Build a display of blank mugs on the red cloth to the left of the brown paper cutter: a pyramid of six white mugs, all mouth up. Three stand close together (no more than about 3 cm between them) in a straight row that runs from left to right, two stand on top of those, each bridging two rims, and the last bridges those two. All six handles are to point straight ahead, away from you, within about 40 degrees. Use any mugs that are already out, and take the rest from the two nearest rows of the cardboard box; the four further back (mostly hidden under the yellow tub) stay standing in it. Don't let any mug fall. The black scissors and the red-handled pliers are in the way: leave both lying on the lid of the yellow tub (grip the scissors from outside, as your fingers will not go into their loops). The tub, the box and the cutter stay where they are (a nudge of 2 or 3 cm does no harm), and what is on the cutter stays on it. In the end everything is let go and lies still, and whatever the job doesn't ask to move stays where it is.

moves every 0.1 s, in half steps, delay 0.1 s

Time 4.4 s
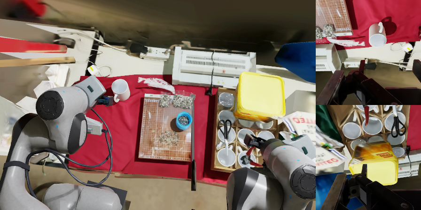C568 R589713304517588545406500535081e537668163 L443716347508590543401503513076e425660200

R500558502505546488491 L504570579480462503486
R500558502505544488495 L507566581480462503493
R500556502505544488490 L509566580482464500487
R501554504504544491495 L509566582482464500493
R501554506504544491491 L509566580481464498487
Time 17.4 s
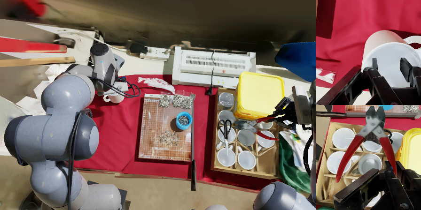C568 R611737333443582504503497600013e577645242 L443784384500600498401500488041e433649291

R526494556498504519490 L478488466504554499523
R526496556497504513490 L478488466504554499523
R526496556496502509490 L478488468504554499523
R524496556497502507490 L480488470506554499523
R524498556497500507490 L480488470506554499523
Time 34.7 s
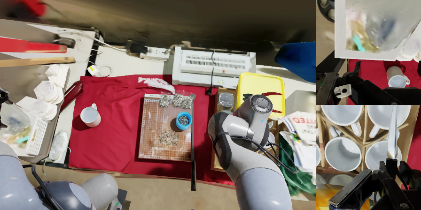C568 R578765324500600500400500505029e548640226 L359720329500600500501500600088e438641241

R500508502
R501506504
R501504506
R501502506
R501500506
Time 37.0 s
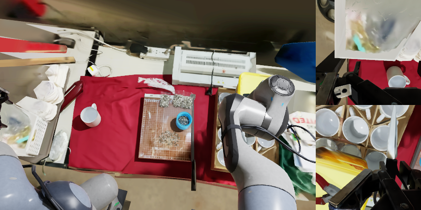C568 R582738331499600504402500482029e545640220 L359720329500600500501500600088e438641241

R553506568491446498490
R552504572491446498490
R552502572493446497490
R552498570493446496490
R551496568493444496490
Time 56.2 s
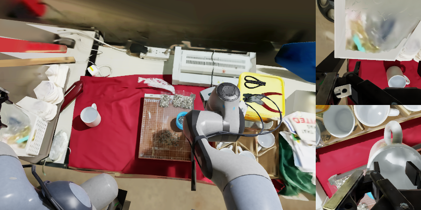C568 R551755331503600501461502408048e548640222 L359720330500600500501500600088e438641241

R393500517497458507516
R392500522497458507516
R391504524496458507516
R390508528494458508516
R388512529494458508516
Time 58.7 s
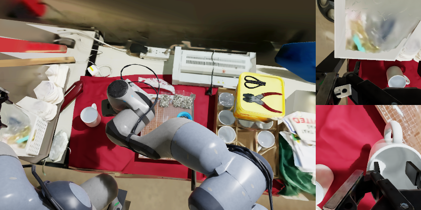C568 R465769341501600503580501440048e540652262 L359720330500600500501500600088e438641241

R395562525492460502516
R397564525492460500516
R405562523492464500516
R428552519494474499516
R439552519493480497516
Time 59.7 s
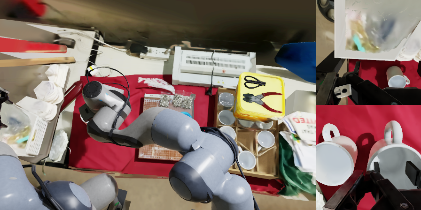C568 R440781346498600502596502472048e529668278 L359720330500600500501500600088e438641241

R483548508495498495516
R485546508495500497516
R489542507495500497516
R491542504495500497516
R493542504495500497516
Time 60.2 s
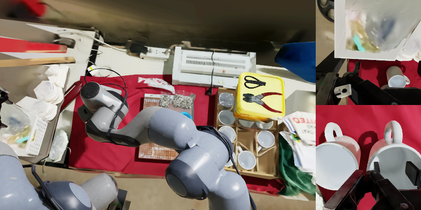C568 R438784346499600502596502473048e527671280 L359720330500600500501500600088e438641241

R493542504495500497516
R493538504495500497516
R493534504495500497516
R493530504496500499516
R493528504497500497516
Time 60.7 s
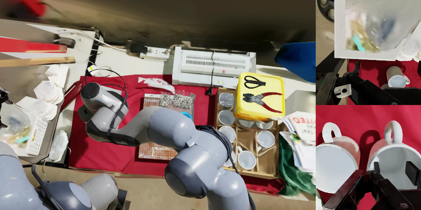C568 R438786347499600501596501473048e527673280 L359720330500600500501500600088e438641241

R493528504497500497516
R494528501495500497516
R496522501496500499516
R498512500498502499516
R500500502500500500516
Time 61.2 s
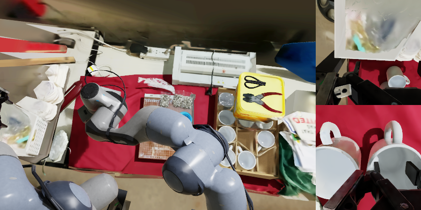C568 R437790347500600500596500473048e525675282 L359720330500600500501500600088e438641241

R502500500500500500516
R503500497500500500516
R503500497500500500516
R503500497500500500467
R503500497500500500467
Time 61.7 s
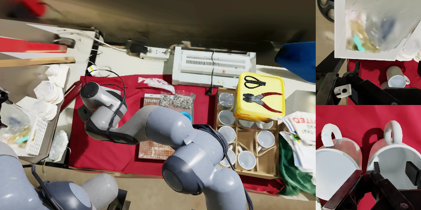C568 R437790347500600500596500473048e525676282 L359720330500600500501500600088e438641241

R503500497500500500467
R503500497
R503500497500500500481
R503500497
R503500497
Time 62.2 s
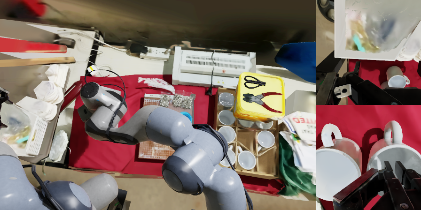C568 R437790347500600500596500473015e525675282 L359720330500600500501500600088e438641241

R500500500
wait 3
R500476500
R500454500
R506426499500502500500
R512404497500506498500
R541410490498520500500
R564428483496536501500
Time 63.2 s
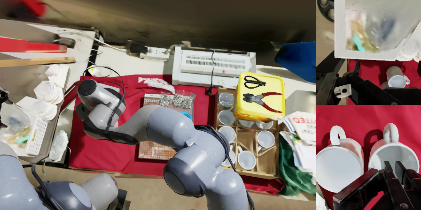C568 R437780349501600502596500472015e527672280 L359720330500600500501500600088e438641241

R587452475494550501500
R605472467494556501500
R608482462494560501500
R606482462497560503500
R604480463499562504500
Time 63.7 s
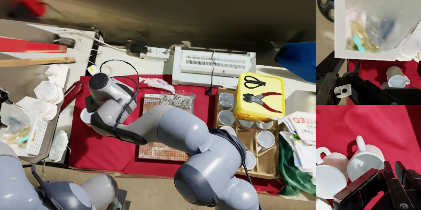C568 R451774348501600499585499448015e533663275 L359720330500600500501500600088e438641241

R605478465499562504500
R605476467501562504500
R606476469501562504500
R602476470501562506500
R602476470501562506500
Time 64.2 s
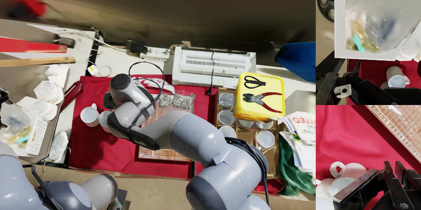C568 R469772344500600497562498422015e540654266 L359720329500600500501500600088e438641241

R600476470503562505500
R600474470503562505500
R598474471503564505500
R598472473503564505500
R599472474505564505500
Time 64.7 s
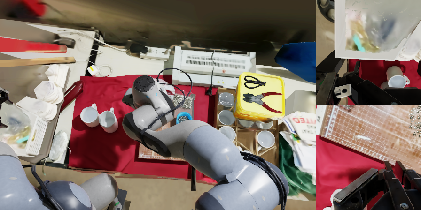C568 R487769341498600497531498405015e545647255 L359720329500600500501500600088e438641241

R597474475505562505500
R597474475505562505500
R595474475505562505500
R595472477505564505500
R593472478505564505500
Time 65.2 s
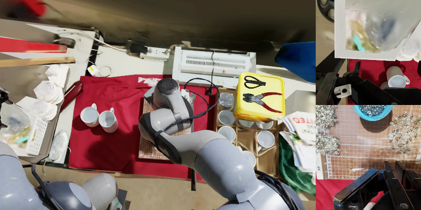C568 R507767338497600498493498400015e548643243 L359720329500600500501500600088e438641241

R593472478505564505500
R593472478508562506500
R591472478508562506500
R591472478508562506500
R591472478507562504500
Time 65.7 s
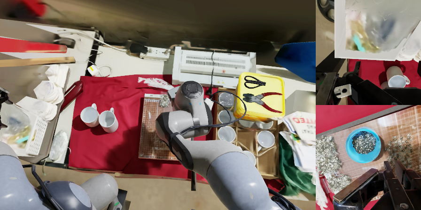C568 R525764335496600500459498409015e549641234 L359720329500600500501500600088e438641241

R590472479509562504500
R590472479509564504500
R588474479510564506500
R588472481510564506500
R588472481510562506500
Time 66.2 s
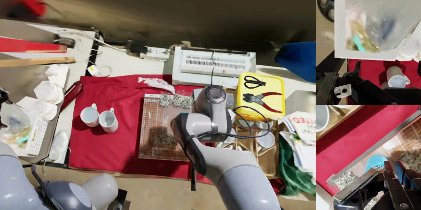C568 R543761332497600502429499429015e550640226 L359720329500600500501500600088e438641241

R588472483510562506500
R588472481509562504500
R588472481509562504500
R586472482509562504500
R588472481509562504500
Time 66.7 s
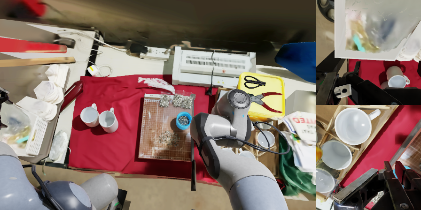C568 R559759330497600505411500455015e550640221 L359720329500600500501500600088e438641241

R588474481509562502500
R590474481509562502500
R590474481508562500500
R592474482508560500500
R594476482508560498500
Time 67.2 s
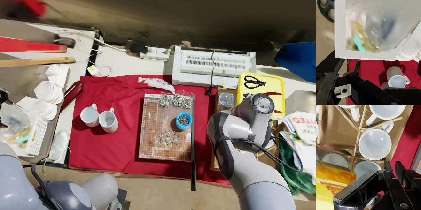C568 R577756327499600508400499493015e549640219 L359720329500600500501500600088e438641241

R596480481508560498500
R597482483507560496500
R597484485507560496500
R598484487507560496500
R598486489507560496500
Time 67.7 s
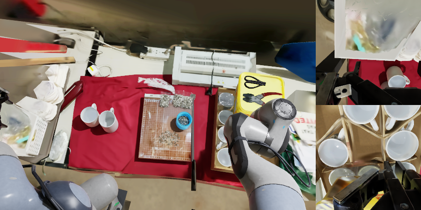C568 R595755323502600509404500529015e549640219 L359720329500600500501500600088e438641241

R599486493507558496500
R600488497507558496500
R601490501505558497500
R602500505506558499500
R601510509506558499500
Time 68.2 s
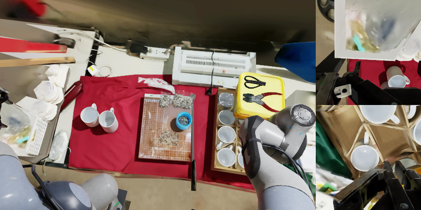C568 R610753319508599509418501557015e549640220 L359720329500600500501500600088e438641241

R575512513504542499500
R556530518504530499500
R540542519504520501500
R531546519504518499500
R526538516504514499500
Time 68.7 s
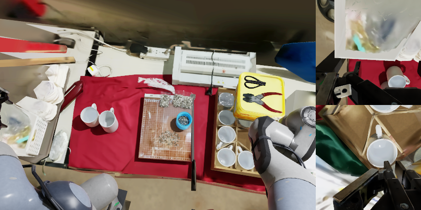C568 R620757318510599508431501573015e554640225 L359720329500600500501500600088e438641241

R522534513502510500500
R517528512504508499500
R515524511504506499500
R515524511504506499500
R514524509503506497500
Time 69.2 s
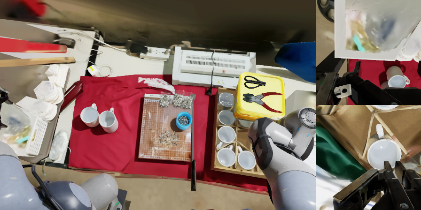C568 R621763319509599508433500574015e557640229 L359720329500600500501500600088e438641241

R514524507503506497500
R512524507503506497500
R512520505504506499500
R512514505504506499500
R512510505504506499500
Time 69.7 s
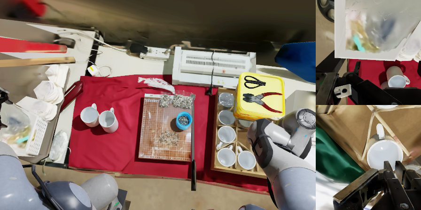C568 R621767319509599508433501574015e559640231 L359720329500600500501500600088e438641241

R512506505503506497500
R512504505503506497500
R512504505503506497500
R510504506504506499500
R509504504504506499500
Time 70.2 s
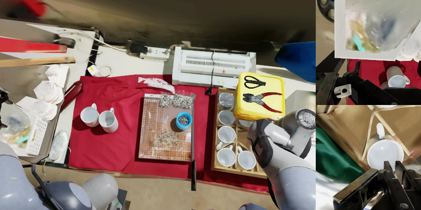C568 R622767320510599508434500575015e560640232 L359720329500600500501500600088e438641241

R506504501
R504502499
hold
hold
hold
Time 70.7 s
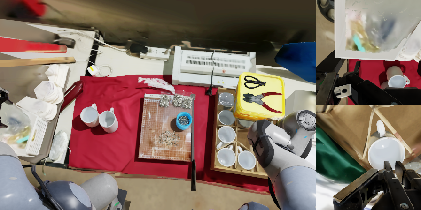C568 R623768320510599509436500576015e561640233 L359720329500600500501500600088e438641241

hold
R500516502
R501536504
R503554505
R506568507
R508572508
R510572508
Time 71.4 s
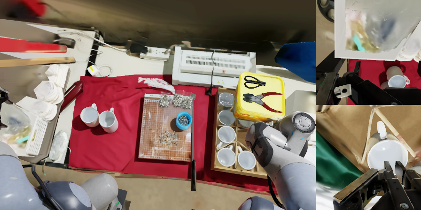C568 R623774320511599510435500576015e564641236 L359720329500600500501500600088e438641241

R510564508
R510556508
R510546508
R511538510
R511524510
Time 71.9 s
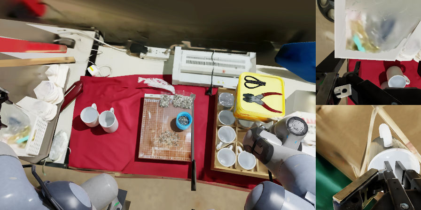C568 R624786321510599509435500576015e571644242 L359720329500600500501500600088e438641241

R509512510
R509504510
R509498510
R509498510
R509498510
